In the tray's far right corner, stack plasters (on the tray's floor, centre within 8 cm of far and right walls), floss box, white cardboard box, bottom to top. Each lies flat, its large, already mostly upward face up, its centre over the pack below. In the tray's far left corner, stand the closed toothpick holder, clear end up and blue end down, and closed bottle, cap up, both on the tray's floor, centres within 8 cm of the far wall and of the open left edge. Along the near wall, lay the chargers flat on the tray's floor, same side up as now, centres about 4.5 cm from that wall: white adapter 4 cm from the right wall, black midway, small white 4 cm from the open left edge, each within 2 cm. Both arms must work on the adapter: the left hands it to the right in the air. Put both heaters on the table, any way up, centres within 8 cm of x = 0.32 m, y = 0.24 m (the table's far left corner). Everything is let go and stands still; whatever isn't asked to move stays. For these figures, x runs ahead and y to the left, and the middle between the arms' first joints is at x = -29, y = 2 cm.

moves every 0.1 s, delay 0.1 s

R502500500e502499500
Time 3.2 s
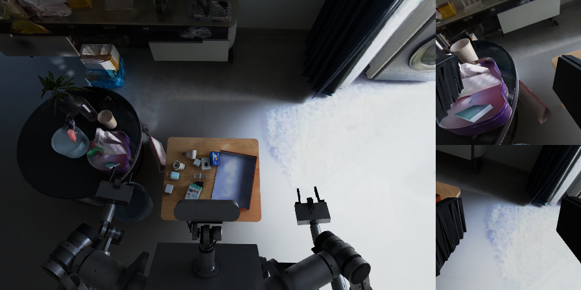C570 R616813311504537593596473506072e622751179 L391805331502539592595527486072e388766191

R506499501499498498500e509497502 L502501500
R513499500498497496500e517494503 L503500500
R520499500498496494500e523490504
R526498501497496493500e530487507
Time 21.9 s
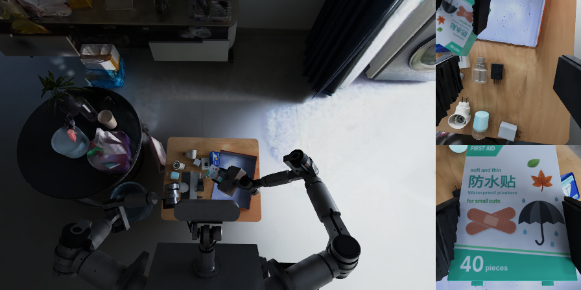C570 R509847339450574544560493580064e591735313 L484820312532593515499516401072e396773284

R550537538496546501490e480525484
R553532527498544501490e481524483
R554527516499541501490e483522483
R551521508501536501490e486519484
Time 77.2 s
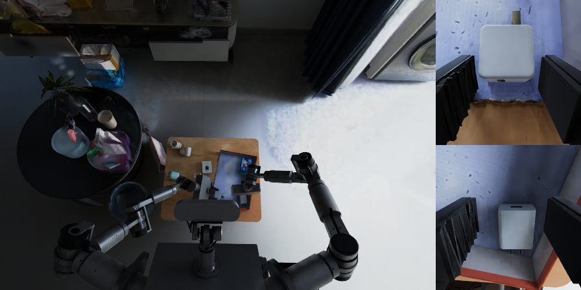C570 R542864314498600503600502507052e597742310 L504875314556582492485501401048e419771280

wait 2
L500493499
L499486498
L494482504
L490480507
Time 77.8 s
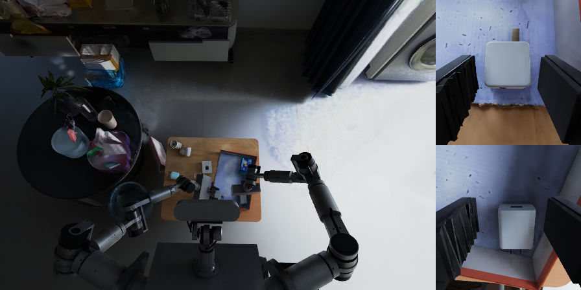C570 R542864314498600503600502507052e597742310 L505870314557582492485501401047e415772281

L493484506500500500494
L497490501500500500494
L499495500
hold
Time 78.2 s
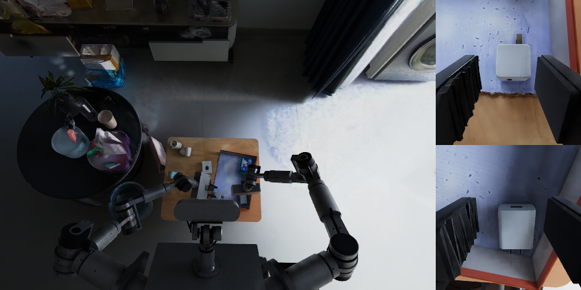C570 R542864314498600503600502507052e597742310 L503864316557582492485501401042e408773282

hold
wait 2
L483503512500498499500e490500502
L453507535499494498500e474499507
L446507540499492499500e472497509
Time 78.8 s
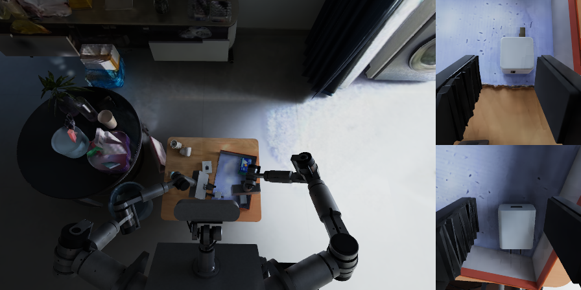C570 R542864314498600503600502507052e597742310 L498864320558581493487501401042e406773283

L472503522499495500500e486498505
L494500505
hold
hold
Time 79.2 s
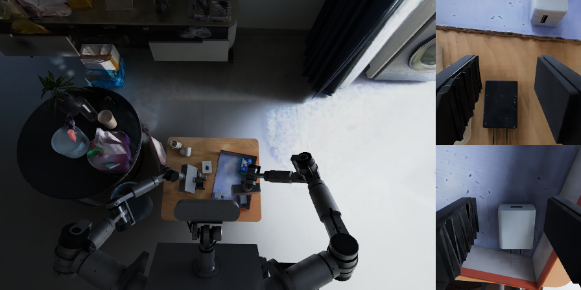C570 R542864314498600503600502507052e597742310 L486867327558581495493499400042e399772285

hold
L501501501
L502502502501501499500
L502502502
L502502502
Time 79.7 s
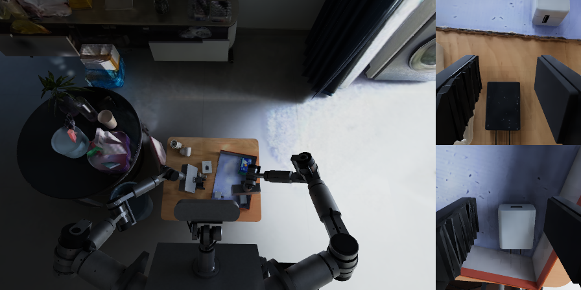C570 R542864314498600503600502507052e597742310 L487867328559581495492500400042e400772285

L502502503
L502502503
L502502503
L502502503
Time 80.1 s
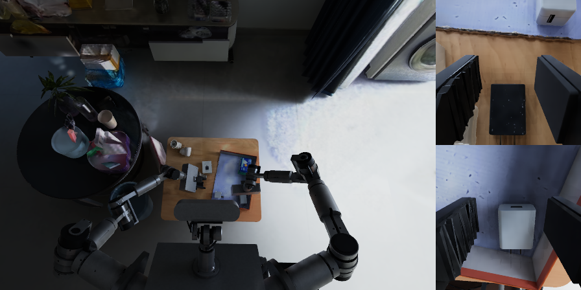C570 R542864314498600503600502507052e597742310 L487868329559581495492500400042e403772286

hold
hold
hold
hold
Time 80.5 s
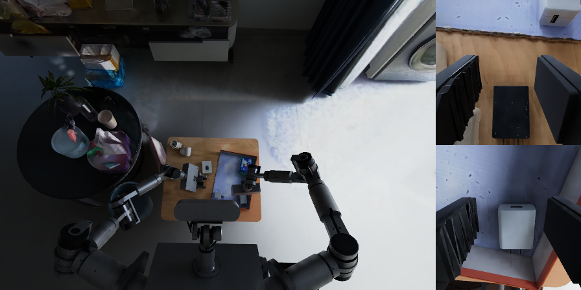C570 R542864314498600503600502507052e597742310 L488868330559581495492500400042e404771286

L499500498
L499502497500501499500
L499503498
L499504500
L500504501
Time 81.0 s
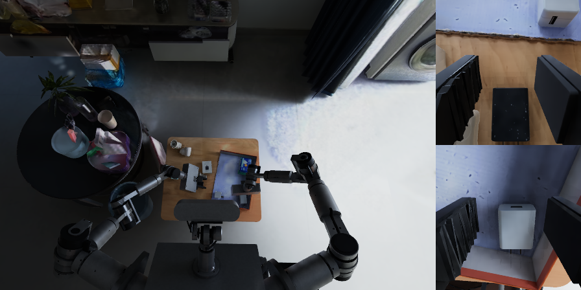C570 R542864314498600503600502507052e597742310 L488869329560580495491500400042e404771286

L501503500
L501502500
L500503500
L500504500
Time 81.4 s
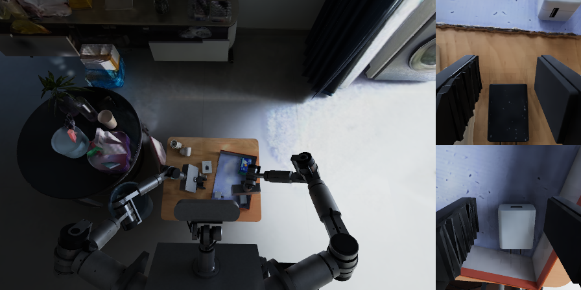C570 R542864314498600503600502507052e597742310 L487871329559580495491500400042e406771286

L500503500
L501503500
L500504500
L500504500
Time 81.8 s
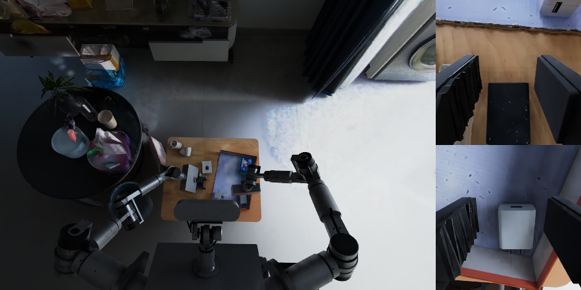C570 R542864314498600503600502507052e597742310 L487872329559580495491500400042e408771286

L500503500
L501503500
L500503500
L500503500
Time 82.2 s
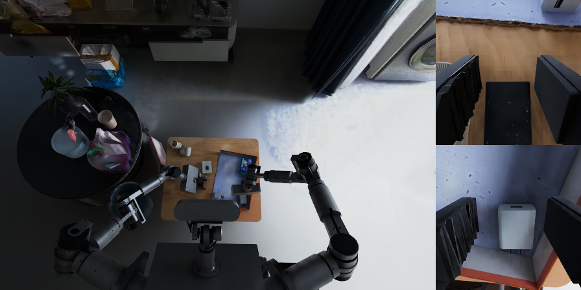C570 R542864314498600503600502507052e597742310 L487874329559580495491500400042e410771286

L500503500
hold
hold
hold
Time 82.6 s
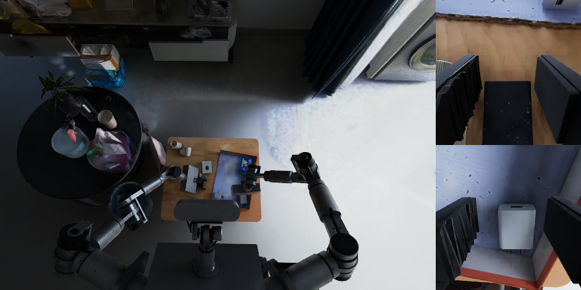C570 R542864314498600503600502507052e597742310 L488875329559580495491500400042e412770286

hold
L500500500500500500495
L500500501500500500495
L500500501500500500493
L501500500500500500493
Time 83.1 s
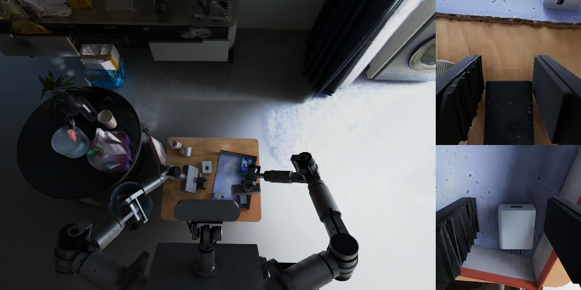C570 R542864314498600503600502507052e597742310 L488875329560580495491500400036e412770286

L500500499500500500493
L500500500500500500493
L500500500500500500493
L500500500500500500495
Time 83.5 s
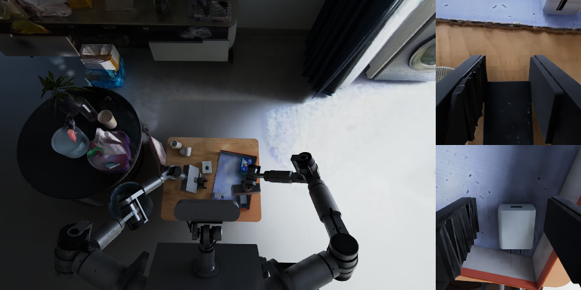C570 R542864314498600503600502507052e597742310 L488874329560580495491500400032e412770286

L500500500500500500506
L500491500
L500482500
L504473498500496500500
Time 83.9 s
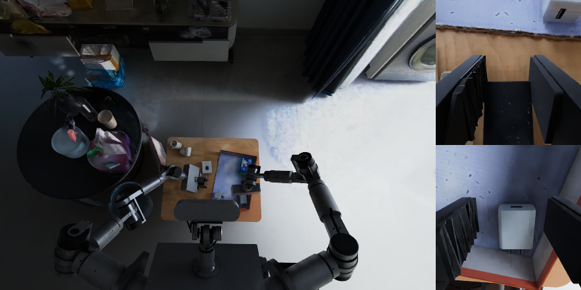C570 R542864314498600503600502507052e597742310 L489871329560580495492500400032e408771286

L510465496500491500500
L519466490501489500500
L525469489501487501500
L524475490501488501500
